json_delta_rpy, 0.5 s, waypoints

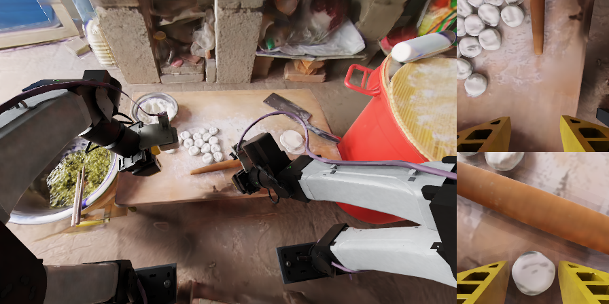R 243 -78 13, 43 24 -87, 50 -87 0, 38. L 266 151 117, 5 -42 -91, -99 -13 1, 38. Camera 3 40 587, 49 -12 -86, -14 -99 6

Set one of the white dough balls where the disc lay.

{"right": {"position": {"x": -8.7, "y": -45.8, "z": 70.5}, "rotation": {"roll": 0.1, "pitch": 0.2, "yaw": 0.1}, "grip": 0.41}, "left": {"position": {"x": -0.1, "y": 0.0, "z": 0.0}, "rotation": {"roll": 0.0, "pitch": -0.1, "yaw": 0.0}, "grip": 0.41}}
